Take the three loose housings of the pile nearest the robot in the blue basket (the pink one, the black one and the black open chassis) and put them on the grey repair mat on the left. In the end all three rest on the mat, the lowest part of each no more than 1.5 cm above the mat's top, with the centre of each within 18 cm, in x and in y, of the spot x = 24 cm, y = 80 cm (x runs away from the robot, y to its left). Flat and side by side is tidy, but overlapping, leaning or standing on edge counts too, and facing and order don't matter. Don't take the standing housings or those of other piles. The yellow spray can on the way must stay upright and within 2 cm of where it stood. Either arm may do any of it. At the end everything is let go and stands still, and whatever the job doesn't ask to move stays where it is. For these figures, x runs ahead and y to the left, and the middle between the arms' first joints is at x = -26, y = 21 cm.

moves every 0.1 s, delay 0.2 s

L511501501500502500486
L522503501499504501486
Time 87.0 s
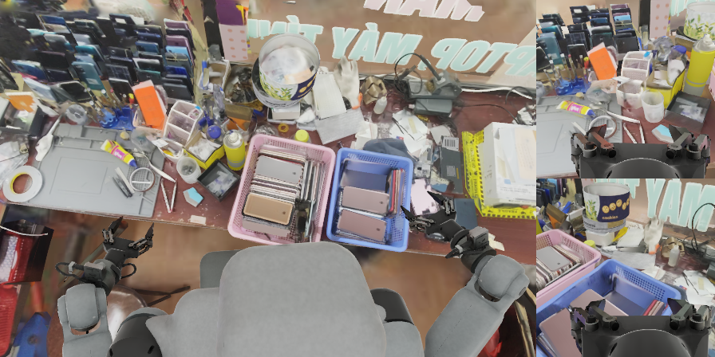C573 R603776319465558574588492547090e581758193 L410775303514557581598505480089e421733159

L532503502499506501490
L537503502500507501500e483491501
L535503502500507500500e480490502
L537504500498508500500
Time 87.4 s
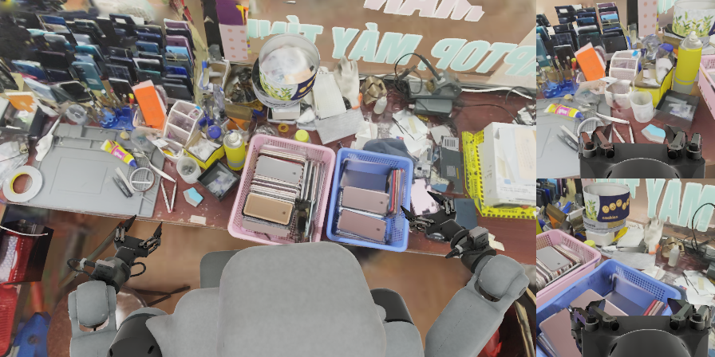C573 R603776319465558574588492547090e581758193 L420776305518558580596507474076e419732160

L537504502499509501500
L536502503500509501500
L535503502499509501500e473499515
L537503502499510501500e468499520
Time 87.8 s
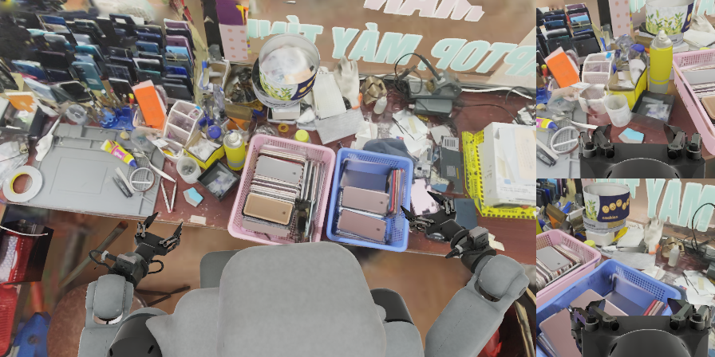C573 R603776319465558574588492547090e581758193 L434778305526559576592507462076e410731163

L535503501499510501500
L535503502499510502500
L536503503499511502500
L535502502499511501500e472506532
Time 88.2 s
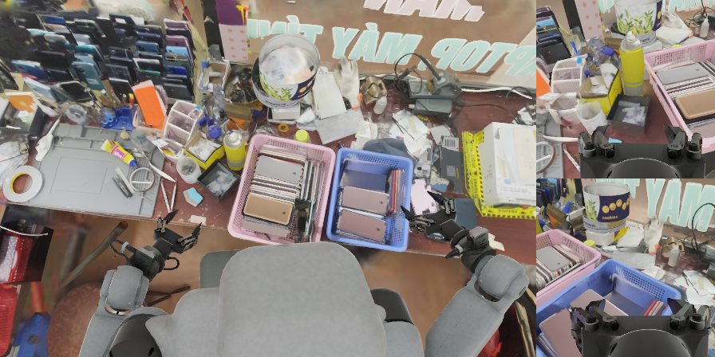C573 R603776319465558574588492547090e581758193 L448780307535562571586509450076e399732171

L534503502499511501500e471505537
L536505501499512502500
L533505502499511502500
L533505502498511502500e448479572
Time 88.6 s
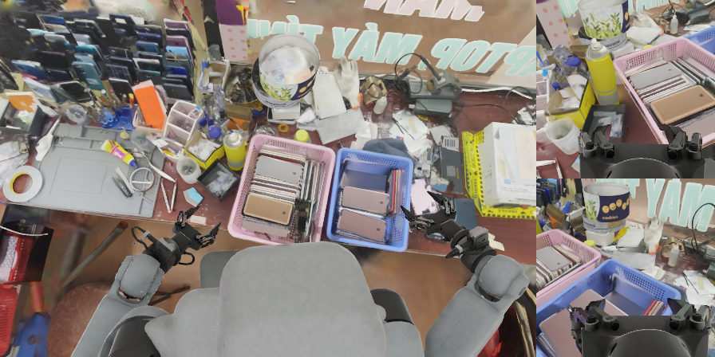C573 R603776319465558574588492547090e581758193 L463781308544563563576510436076e387734187

L533507501498513503500e454477582
L531506501499513503500
L531506502499512503500
L534506503499512503500e489488575
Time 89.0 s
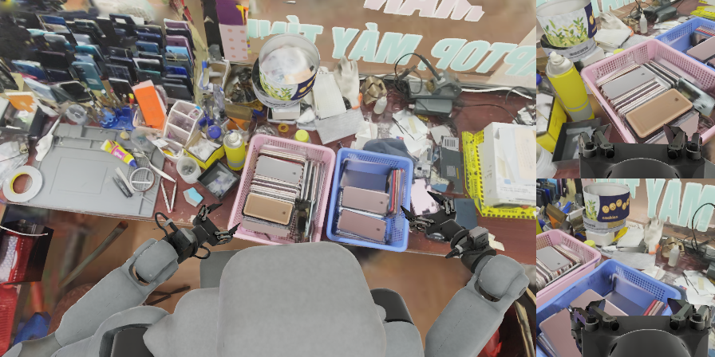C573 R603776319465558574588492547090e581758193 L477782309553566553564510424076e372729214

L530506503499512503500
L530505503499512503500
L533505503499513503500
L530505504500512503500
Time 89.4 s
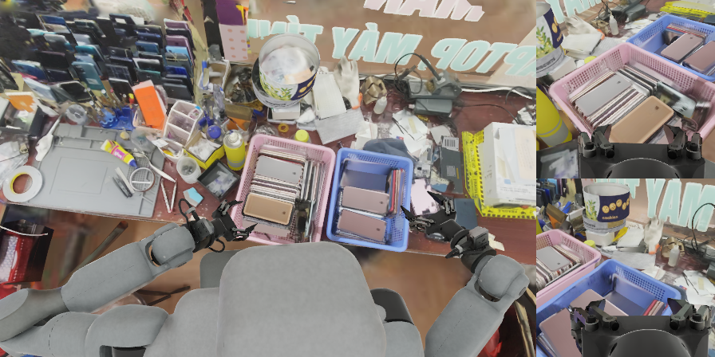C573 R603776319465558574588492547090e581758193 L491784310559569542550509414076e369726241

L530506504499512503500
L533506503498513503500e521488558
L530505505499512503500
L530506505499511503500
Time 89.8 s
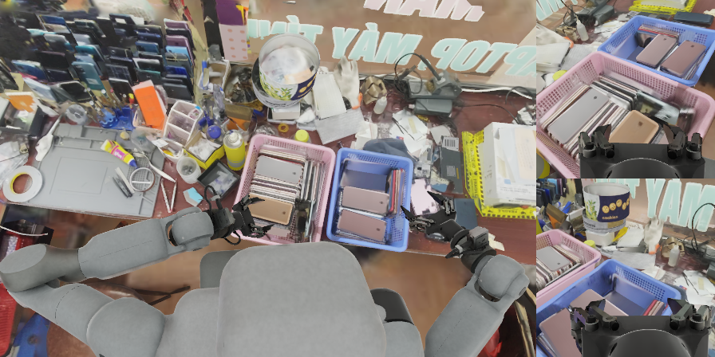C573 R603776319465558574588492547090e581758193 L505785311564571529533509406076e374723264

L532507504499511502500
L531505505500511502500
L530506504499510503500e531488539
L533506504499511503500e536484541
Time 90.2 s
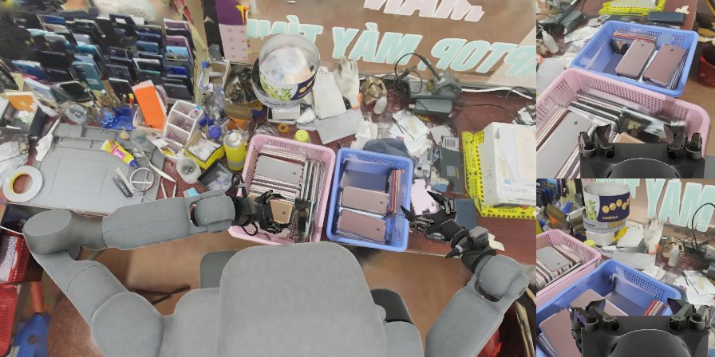C573 R603776319465558574588492547090e581758193 L517787312566573519519508402076e384720281

L530506505499511502500
L529507505499509502500
L531508504499509503500
L532507501500509502500e540480529
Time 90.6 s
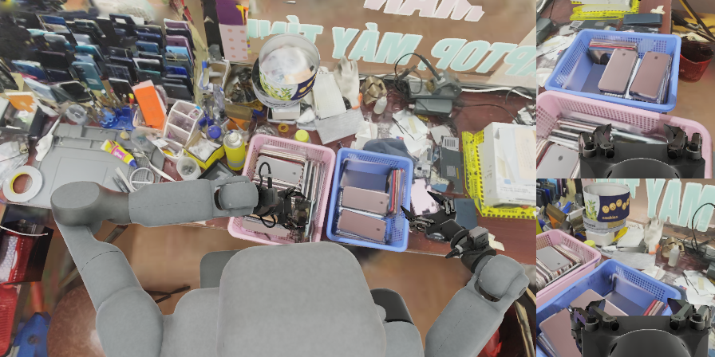C573 R603776319465558574588492547090e581758193 L532789313566575505501506400076e399715297

L531507502500508502500e541477527
L530509502500509503500
L530508501499508502500
L529509501500507502500
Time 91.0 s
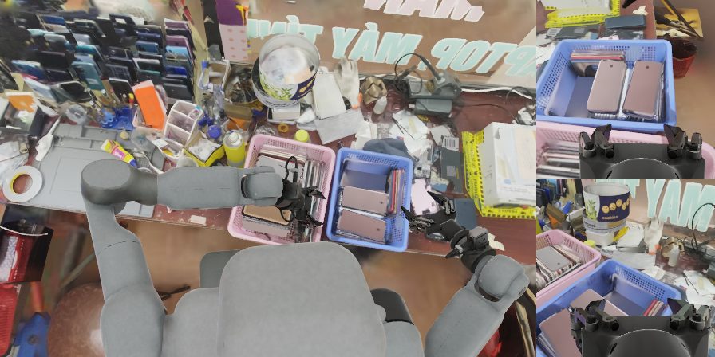C573 R603776319465558574588492547090e581758193 L546791312564577495487504401076e415710308

L530510499500507502500e541491512
L528509497499506501500e538490510
L516506501500503501500
L511506501500502502500
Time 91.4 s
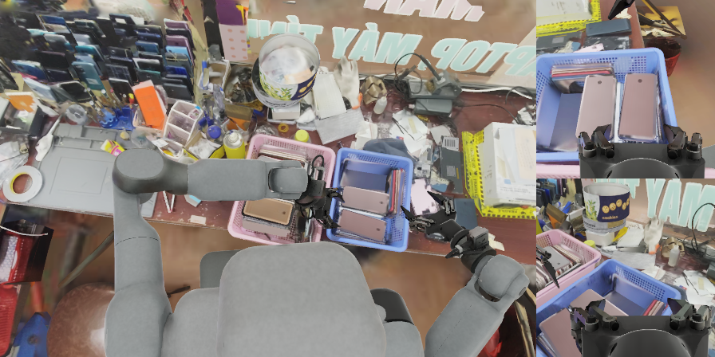C573 R603776319465558574588492547090e581758193 L559794310562577487476503403076e429709313

L513505498500503501500
L514505497
L510505499500502501500
L507504498
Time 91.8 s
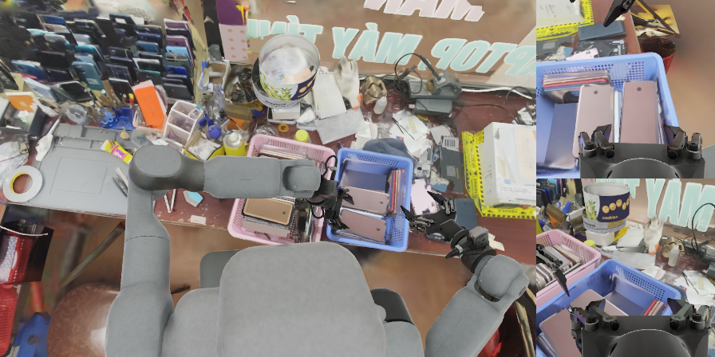C573 R603776319465558574588492547090e581758193 L564796310561578485473503404076e437708314

L506503499
L505503499500501500500
L506503498
L506503498
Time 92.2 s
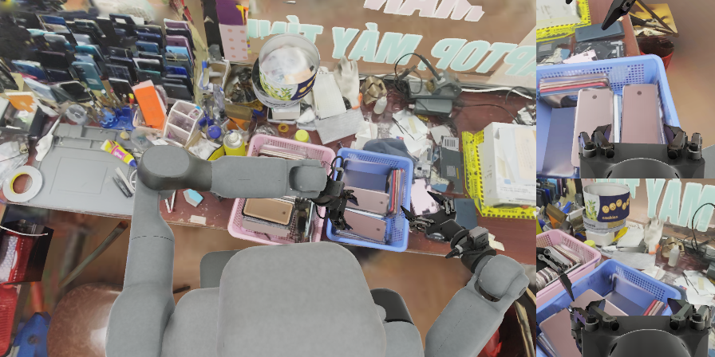C573 R603776319465558574588492547090e581758193 L567797309560579484471503404076e441709314

L505503498499501501500
L504502498
L505500500
hold
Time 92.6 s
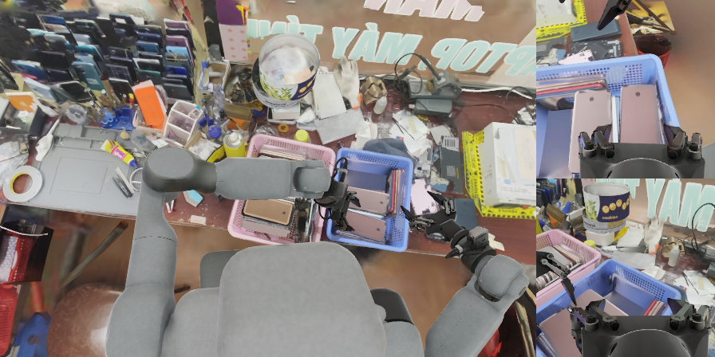C573 R603776319465558574588492547090e581758193 L568798309559579483469502405076e442711314

hold
hold
hold
L501503498
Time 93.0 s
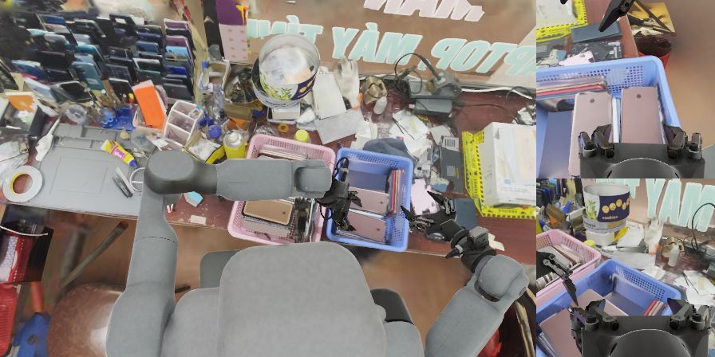C573 R603776319465558574588492547090e581758193 L569798309559579483470502405076e443715313

L503506497
L504507496
L504506496
L504506497
L504507497
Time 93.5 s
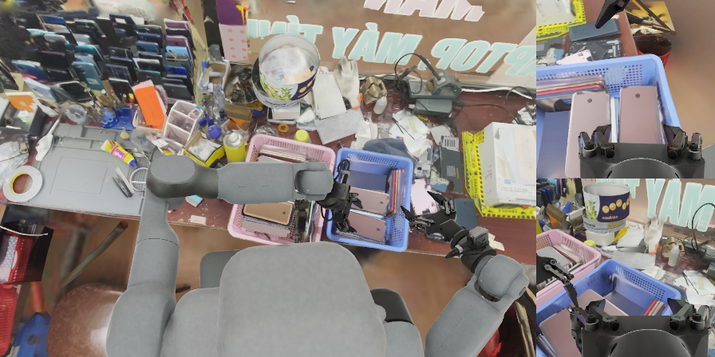C573 R603776319465558574588492547090e581758193 L570801308559579483469502405076e443720311

L504507497
L504507497
L503507498
L503507497
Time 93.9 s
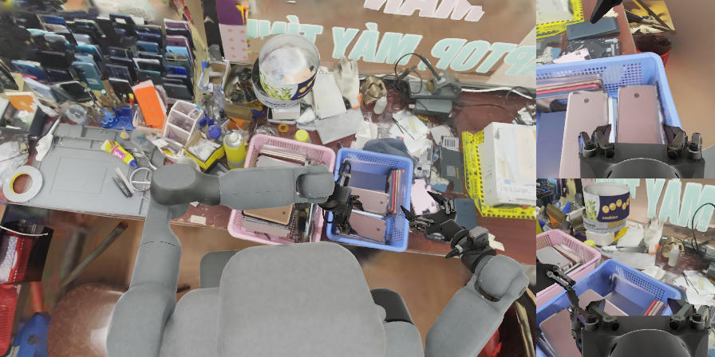C573 R603776319465558574588492547090e581758193 L571804307559579483469502405076e443728307

L502508499
L502508499
L501508499e500507495
L501508499e500505497
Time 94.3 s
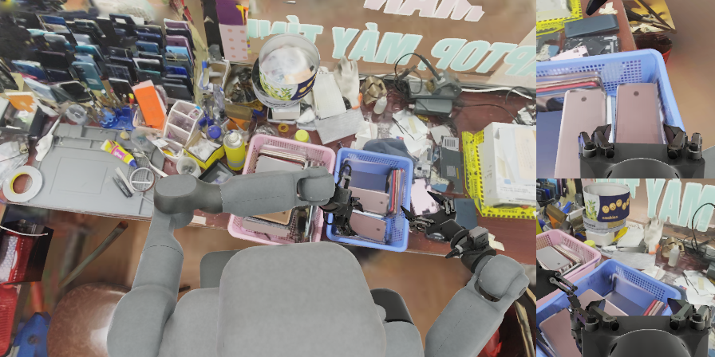C573 R603776319465558574588492547090e581758193 L572807306559579483469502405076e444735303

L500509500
L500509499
L501507500
L501505500
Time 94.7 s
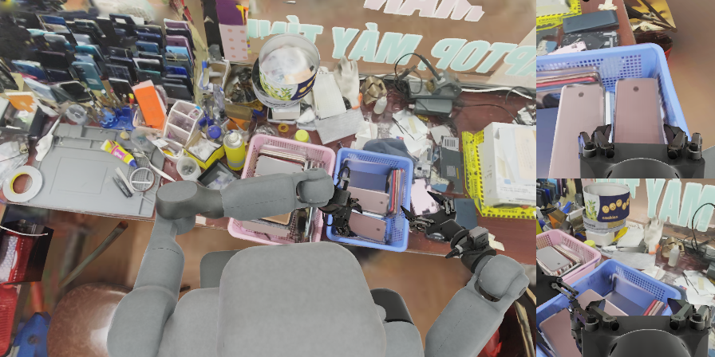C573 R603776319465558574588492547090e581758193 L572811306559579483470502405076e444739301

L501502500500500500460e500501499
L501501500500500500460
L501500500500500500460
L501500500500500500460
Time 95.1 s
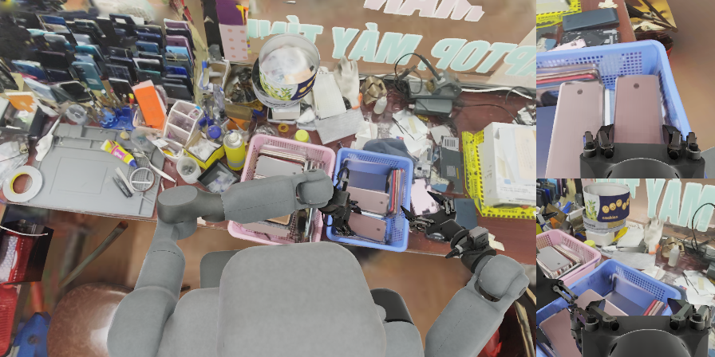C573 R603776319465558574588492547090e581758193 L572812306559579483470502405067e444741299

L500500500500500500460e500496503
L500493499e499491507
L500486501
L499475501
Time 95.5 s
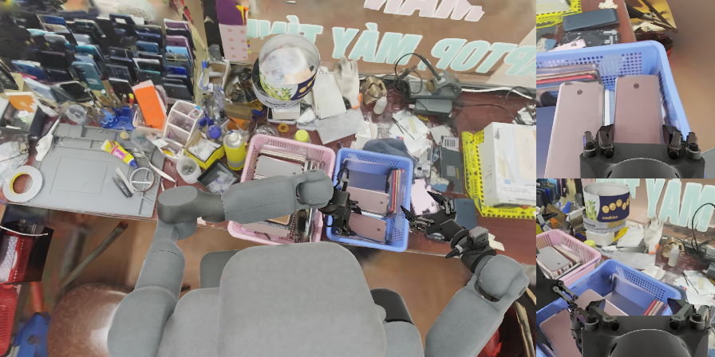C573 R603776319465558574588492547090e581758193 L572812306559579483470501405067e444741299

L497468501
L490466504
L484468506e481477514
L488482505e487482511
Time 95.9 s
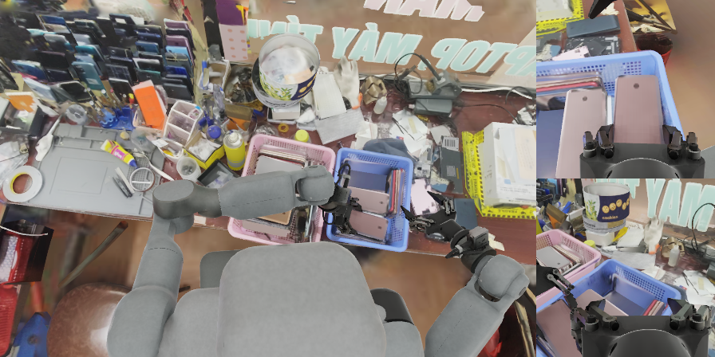C573 R603776319465558574588492547090e581758193 L570801307559579483470502405067e442736302

L496494503
L500500498
hold
hold
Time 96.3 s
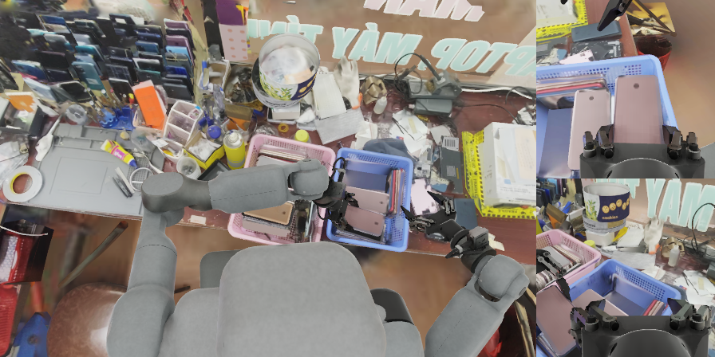C573 R603776319465558574588492547090e581758193 L566797308559579483470502405067e437732305

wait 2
L490498501
L479498503
L468499507500498500490
L465498506500497500490e465488500
L467497505e467485500
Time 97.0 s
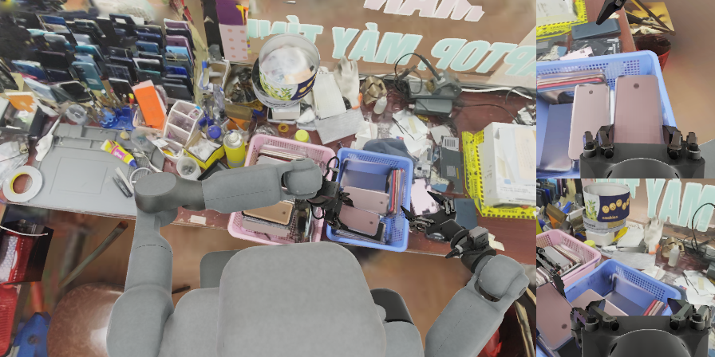C573 R603776319465558574588492547090e581758193 L559797309559579484471502404067e430730304

L467498506501497500490
L465498506500495500490
L466498505500495500490
L468497505500495500490e468486493
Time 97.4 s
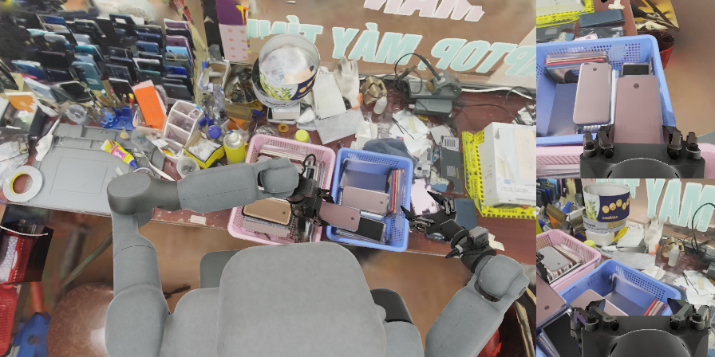C573 R603776319465558574588492547090e581758193 L544796312560579487476502403067e417727302

L467497504500495500490e467483493
L466498507501495500490
L466498506500494500490
L466498505500493500490
